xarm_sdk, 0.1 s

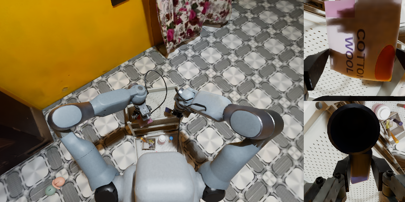R 419 -122 473, 10 15 -98, -84 55 0, 28. L 406 81 460, -6 -3 -100, -43 90 0, 90. Camera 47 24 1499, 41 -1 -91, -4 -100 -1
right.set_servo_cartesian([419.1, -121.9, 473.4, -179.9, 10.5, -123.1])
right.set_gripper_position(234)
left.set_servo_cartesian([406.2, 80.8, 459.8, 179.9, -3.8, -154.3])
left.set_gripper_position(756)

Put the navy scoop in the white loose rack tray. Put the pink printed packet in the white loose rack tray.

right.set_servo_cartesian([385.5, -133.1, 471.4, -180.4, 10.3, -129.2])
right.set_gripper_position(0)
left.set_servo_cartesian([369.4, 81.7, 457.9, 179.9, -3.8, -156.3])
left.set_gripper_position(410)
